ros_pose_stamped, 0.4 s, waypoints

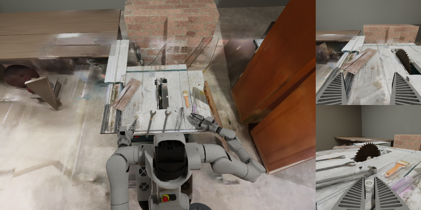R 418 -232 36, 64 72 -26, 75 -66 0, 23. L 330 270 170, 92 2 -39, 2 -100 0, 119. Camera -173 48 1292, 49 0 -87, -3 -100 -1
right_pose: {position: {x: 0.4185, y: -0.2324, z: 0.0360}, orientation: {x: -0.723, y: -0.326, z: -0.556, w: 0.249}}
right_gripper: {position: 0.0231}
left_pose: {position: {x: 0.3300, y: 0.2698, z: 0.1695}, orientation: {x: -0.835, y: -0.006, z: -0.550, w: 0.007}}
left_gripper: {position: 0.1191}

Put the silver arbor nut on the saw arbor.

right_pose: {position: {x: 0.4609, y: -0.1741, z: 0.0785}, orientation: {x: -0.775, y: -0.097, z: -0.544, w: 0.309}}
right_gripper: {position: 0.0000}
